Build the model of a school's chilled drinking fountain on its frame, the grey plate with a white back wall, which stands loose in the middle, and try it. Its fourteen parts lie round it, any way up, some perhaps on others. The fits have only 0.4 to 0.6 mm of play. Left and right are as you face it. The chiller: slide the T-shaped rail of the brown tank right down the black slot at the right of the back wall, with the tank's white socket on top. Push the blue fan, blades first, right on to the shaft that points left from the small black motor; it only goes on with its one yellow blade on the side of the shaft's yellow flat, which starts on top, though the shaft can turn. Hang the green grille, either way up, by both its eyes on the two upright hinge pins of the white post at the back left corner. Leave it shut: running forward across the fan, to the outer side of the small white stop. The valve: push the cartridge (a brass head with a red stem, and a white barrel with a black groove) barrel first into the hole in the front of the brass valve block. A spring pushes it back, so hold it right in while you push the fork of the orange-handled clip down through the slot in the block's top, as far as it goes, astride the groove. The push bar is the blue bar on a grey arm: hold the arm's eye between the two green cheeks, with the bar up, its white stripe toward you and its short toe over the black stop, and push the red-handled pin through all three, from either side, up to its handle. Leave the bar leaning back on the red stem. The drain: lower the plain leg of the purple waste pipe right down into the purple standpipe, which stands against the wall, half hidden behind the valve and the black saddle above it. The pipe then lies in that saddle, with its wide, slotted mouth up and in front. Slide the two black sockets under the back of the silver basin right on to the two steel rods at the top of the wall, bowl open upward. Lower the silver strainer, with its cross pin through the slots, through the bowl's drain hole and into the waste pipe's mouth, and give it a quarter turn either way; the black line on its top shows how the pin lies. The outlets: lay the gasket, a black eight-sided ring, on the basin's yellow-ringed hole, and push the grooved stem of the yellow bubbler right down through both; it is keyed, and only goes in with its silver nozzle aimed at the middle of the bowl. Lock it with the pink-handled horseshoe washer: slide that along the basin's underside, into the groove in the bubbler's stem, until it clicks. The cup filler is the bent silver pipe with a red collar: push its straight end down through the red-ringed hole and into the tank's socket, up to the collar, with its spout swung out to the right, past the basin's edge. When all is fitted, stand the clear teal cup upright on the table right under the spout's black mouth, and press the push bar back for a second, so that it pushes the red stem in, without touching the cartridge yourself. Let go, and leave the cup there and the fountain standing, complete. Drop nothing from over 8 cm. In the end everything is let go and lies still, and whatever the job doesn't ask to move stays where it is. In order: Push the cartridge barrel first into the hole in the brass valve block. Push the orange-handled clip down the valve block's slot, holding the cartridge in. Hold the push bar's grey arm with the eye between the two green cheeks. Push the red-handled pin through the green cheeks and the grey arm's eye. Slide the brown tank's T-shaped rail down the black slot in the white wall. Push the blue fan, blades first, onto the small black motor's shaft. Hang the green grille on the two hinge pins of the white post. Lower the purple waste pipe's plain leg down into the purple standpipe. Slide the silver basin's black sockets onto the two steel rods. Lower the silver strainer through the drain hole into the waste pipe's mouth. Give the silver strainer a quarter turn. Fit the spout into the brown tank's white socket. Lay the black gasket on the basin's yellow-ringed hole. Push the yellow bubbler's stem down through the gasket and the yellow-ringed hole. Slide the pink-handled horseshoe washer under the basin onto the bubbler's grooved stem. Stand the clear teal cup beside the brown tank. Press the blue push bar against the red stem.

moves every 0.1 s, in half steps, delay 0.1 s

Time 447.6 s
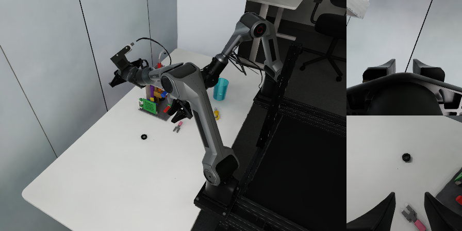C543 R495692454437574478475508597044 L438657488455542579430537439030

R567516523464552458500 L481590416476444451506
R564514518462552459500 L493594413477446449505
R561510513461552460500 L513596411476448447507
R557508511458552460500 L527598412475450445505
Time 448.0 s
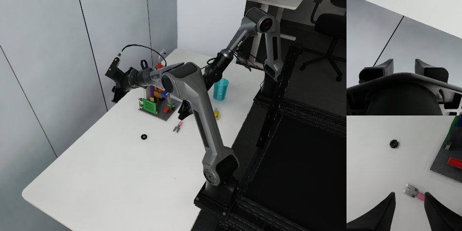C543 R504693458446582480507528596044 L435670474447564556464543417038

R553500504454552462500 L545596414474454443505
R549494497451552464500 L556592414473456442500
R540484488448548466500 L572590416472458440500
R532476484446546467500 L583588417469458439500
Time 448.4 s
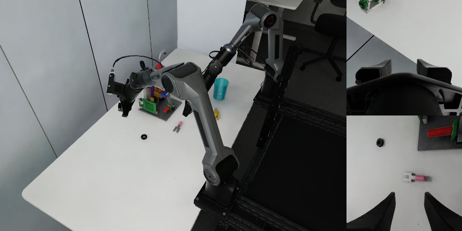C543 R511691459454585475542546579044 L441683461458584534500537407044

R521466481444542468500 L590582420467462440500
R516456479441542470500 L594576422467464443500
R503440477437540472500 L586562433469470451500
R491426477436540477500 L575550442473476458500
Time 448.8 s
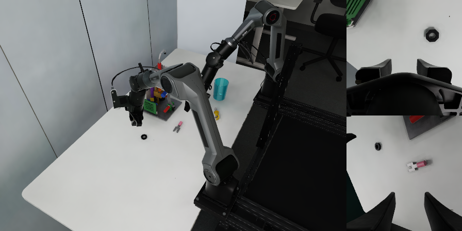C543 R513685458458583462567556549044 L455694449481597513529519406044

R479410480433534481500 L559540454477482469500
R475400485434530486500 L543536463481488476500
R471390494437522491500 L526526473486492485500
R471384498440516493500 L517520481490496492500
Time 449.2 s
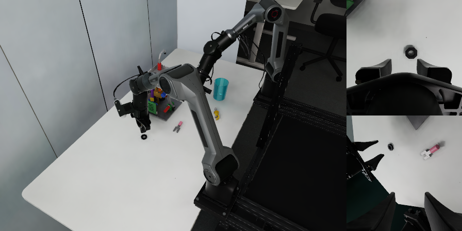C543 R510672458455571446579560513044 L463698444495600504540506409044

R478394501451506499500 L512512484493498495500
R487406501460498503500 L509512488493500495500
R495430496474492506500 L507510489494500497500
R499446494481492507500 L506510490494500497500
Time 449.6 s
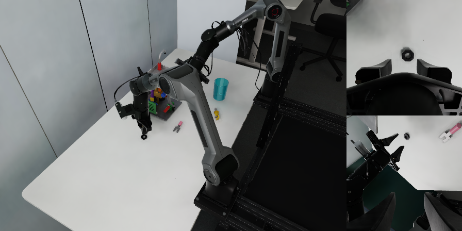C543 R506658460452559435580560495044 L464699443496600503541504409044

R501466490487492505500 L504508491494500497500
R502476487490494503500 L503506494
R502482487493494504500
R500484488495494503500 L497498502
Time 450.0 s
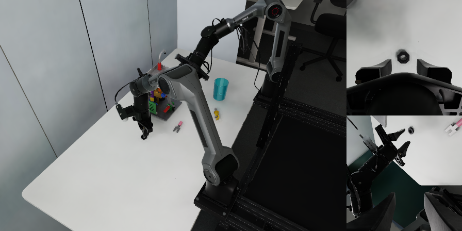C543 R505653461451554431579561492044 L465701441499600500542500409044

R500486488495494503500 L497496502
R500486488494494501500 L497498502
R501490490494496501500
R500494493
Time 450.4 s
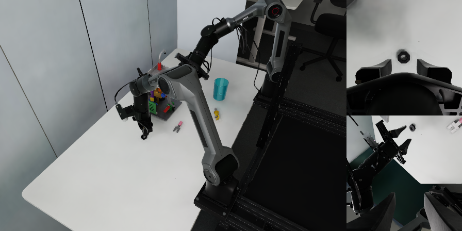C543 R505651460452552429578562492044 L465700442499600500542500409044

hold
hold
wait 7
L500516500
L498528501502500499500
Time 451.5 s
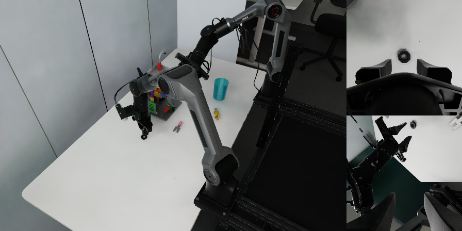C543 R505651459452551428578562492044 L464700442498600500541500409044

L497534502
L497528502504502500500
L497524502
L499522503
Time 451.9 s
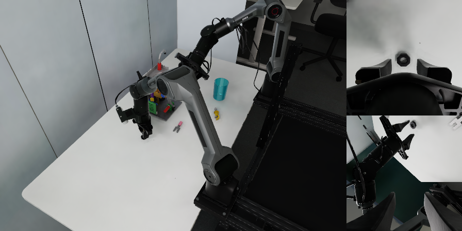C543 R505651459452551428578562492044 L465705442499600499541499409044

L500524500
L500520500
L500520500
L500520500
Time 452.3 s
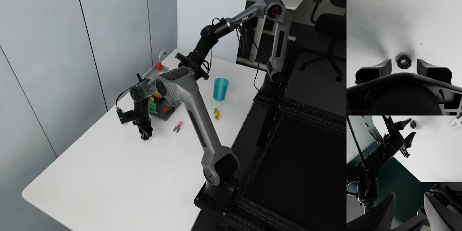C543 R505651459452551428578562492044 L464708442499600499540500408044

L500518500
L500512500
L502508499
L502506499502498499460
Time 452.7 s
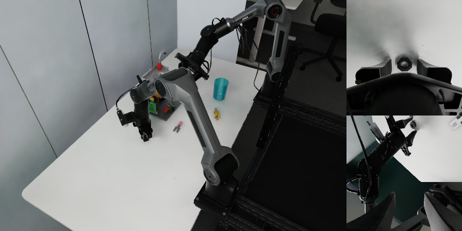C543 R505651459452551428578562492044 L464709442499600499540500408044

L502506499502498499460
L502506499502498499471
L502504499502498499476
L502504499502498499476
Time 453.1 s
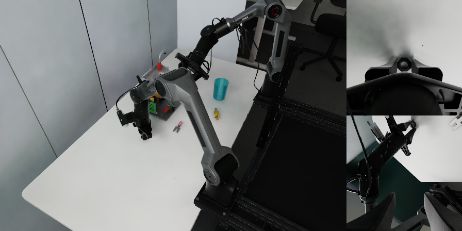C543 R505651459452551428578562492044 L464710442499600500540500408025

L502504499502498499476
L502504499
L502504499
L500504500
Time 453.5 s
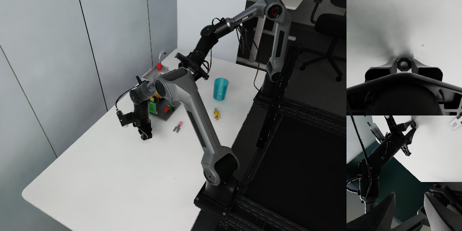C543 R505651459452551428578562492044 L464709442499600501541501409025

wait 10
R501502502 L502482499
R500502504 L504460500
L503436498502502503490
L501412497505504509490
L498410497512510516490
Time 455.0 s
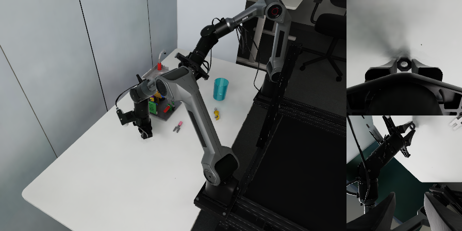C543 R505651459452551428578562492044 L465706442498600502541502409025

L498418497515514526490
L499434498517520529490
L499442505522524534490
L500448512524526533490
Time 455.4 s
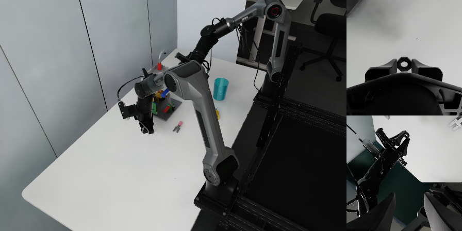C543 R505651460452551429578562492044 L466696440488599510535513407025

L505450516525526534490
L508450521526528533490
L513448522526530533490
L518446527528530532490
